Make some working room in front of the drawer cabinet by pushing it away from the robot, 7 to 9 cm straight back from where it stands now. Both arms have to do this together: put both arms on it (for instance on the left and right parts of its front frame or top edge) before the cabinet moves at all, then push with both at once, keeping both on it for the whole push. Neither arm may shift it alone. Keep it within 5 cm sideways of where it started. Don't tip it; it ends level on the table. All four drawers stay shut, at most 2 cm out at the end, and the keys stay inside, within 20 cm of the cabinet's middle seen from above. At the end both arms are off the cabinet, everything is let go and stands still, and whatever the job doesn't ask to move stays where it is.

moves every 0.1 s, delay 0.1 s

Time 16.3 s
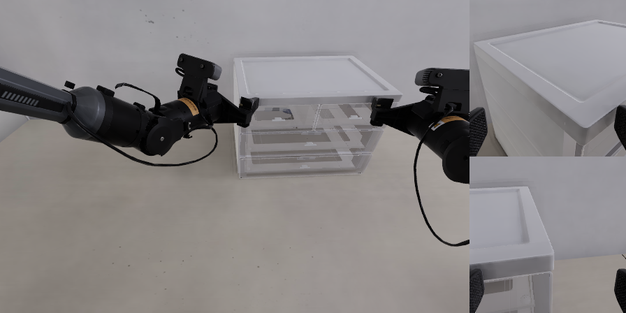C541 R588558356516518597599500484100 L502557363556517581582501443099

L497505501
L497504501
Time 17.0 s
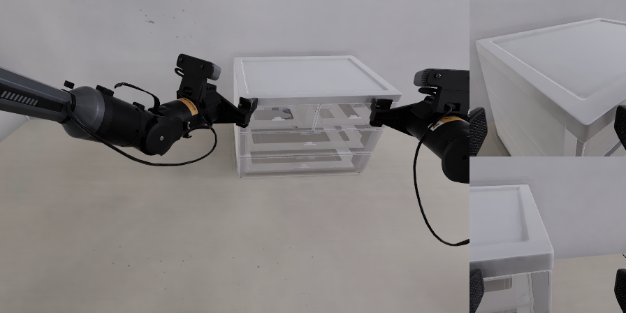C541 R588558356516518597599499484100 L501558363555519581583501444099

R499494477 L497489478501503499500
R499498478 L503482478503504498500
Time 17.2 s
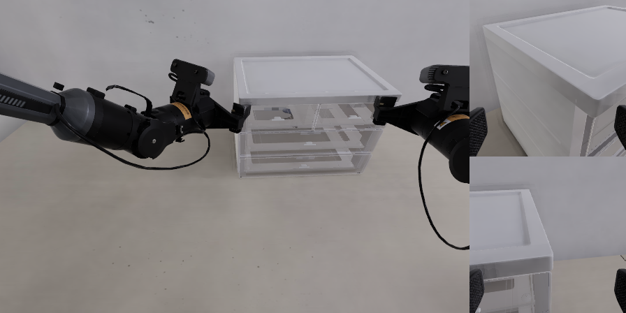C541 R587556353516518597599499484100 L497560362553523581584501445099

R500499481 L506480480504504497500
R500499484 L508481481504504497500
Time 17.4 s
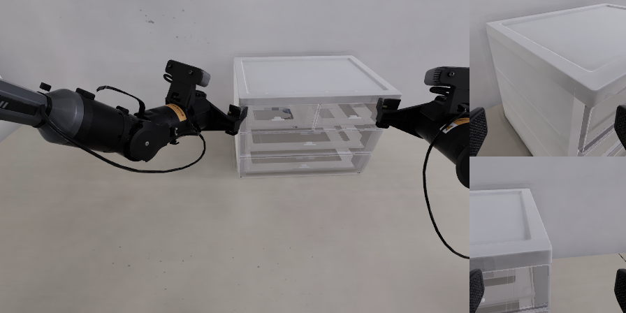C541 R587555350516518597599499484100 L496560360553524581584501445099

R500499486 L508482482505504497500
R500499486 L509482482505505497500
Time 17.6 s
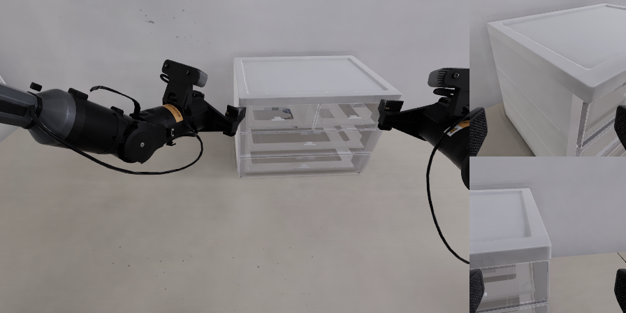C541 R587555348516518597599499484100 L495559358553524581584501445099

R501499486 L510481483505505496500
R501499487 L510480483505505496500
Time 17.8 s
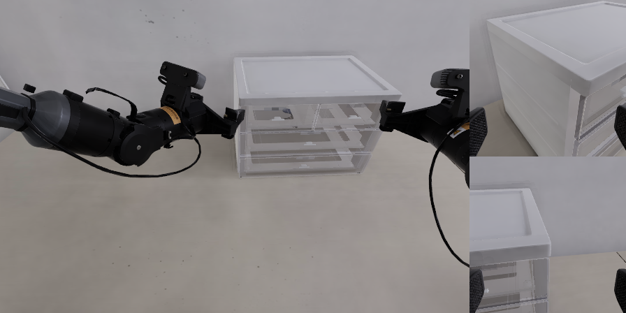C541 R587555347516518597599499484100 L494560357553525581583501445099

R501500490 L511479485506505496500
R500501493 L512479487506504496500
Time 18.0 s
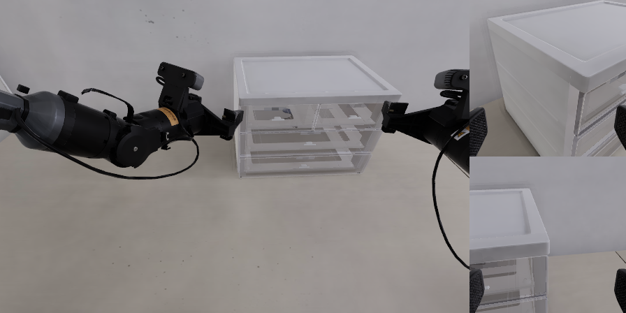C541 R587554346516518597599499484100 L494560356553525581583501445099

R501501494 L513480489506504496500
R501501495 L514480490506505496500
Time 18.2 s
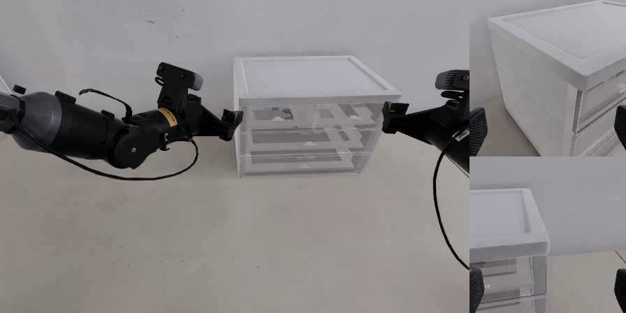C541 R587554345516518597599499484100 L494560355553525581583501445099

R501500495 L512480491506504496500
R500501495 L512480492506504496500
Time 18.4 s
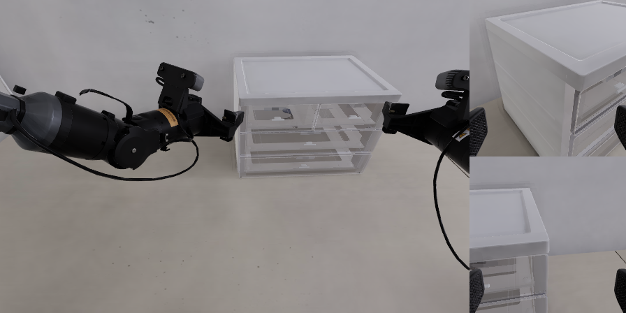C541 R587554345516518597599499484100 L494559355554525581583501444099

R500501496 L510483493505503497500
R500501498 L507489495503502498500
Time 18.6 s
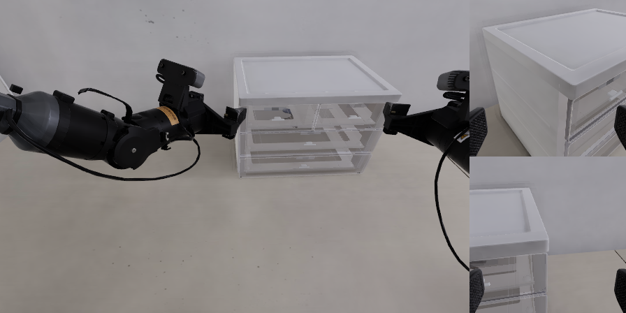C541 R587554344516518597599499484100 L496557354555521580582501443099

L503495497
hold
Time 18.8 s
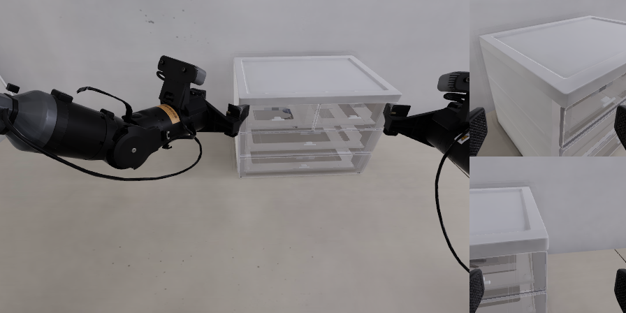C541 R587555344516518597599499484100 L497555353557519580582501442099

hold
hold
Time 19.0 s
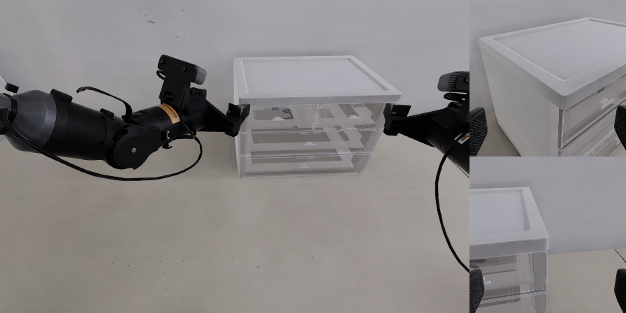C541 R587555344516518597599499484100 L497554353557519580581501442099

hold
hold
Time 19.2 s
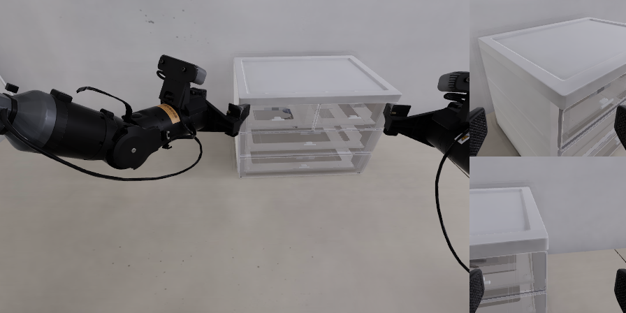C541 R587555344516518597599499484100 L497554353557519580581501442099

hold
hold
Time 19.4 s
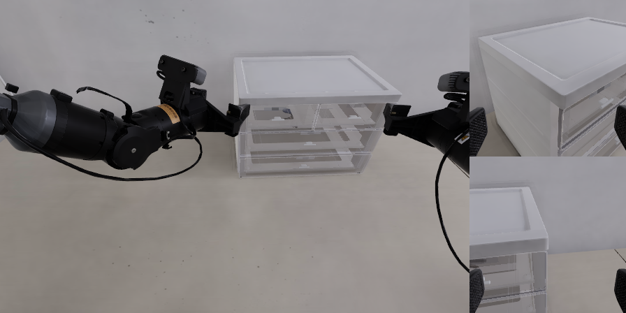C541 R587555344516518597599499484100 L497554353557519580581501442099

hold
hold
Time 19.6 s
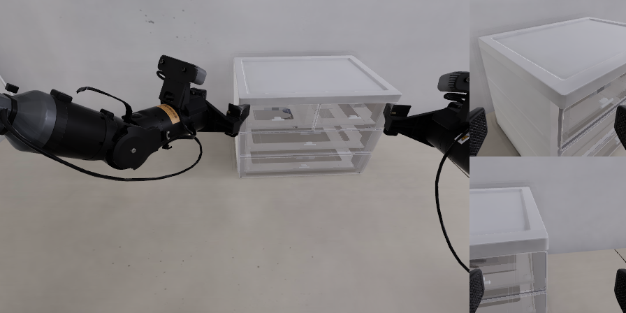C541 R587555344516518597599499484100 L497555353557519580581501442099

hold
hold
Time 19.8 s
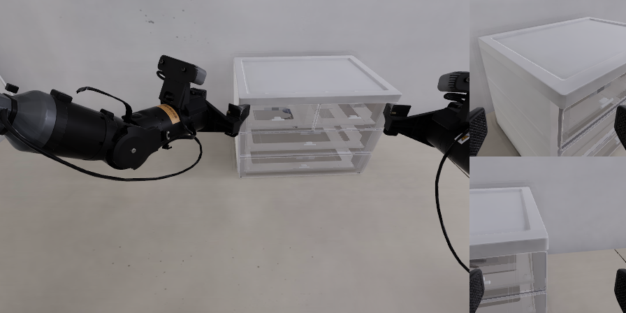C541 R587555344516518597599499484100 L497555353557519580581501442099

hold
hold
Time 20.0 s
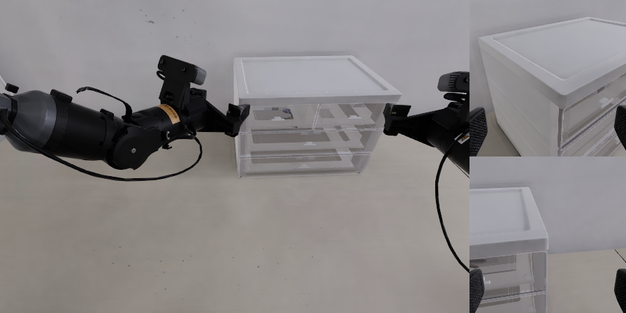C541 R587555344516518597599499484100 L497555353557519580581501442099

hold
hold
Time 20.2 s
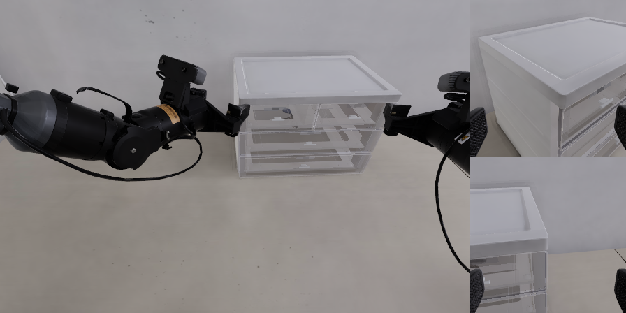C541 R587555344516518597599499484100 L497555353557519580581501442099

done
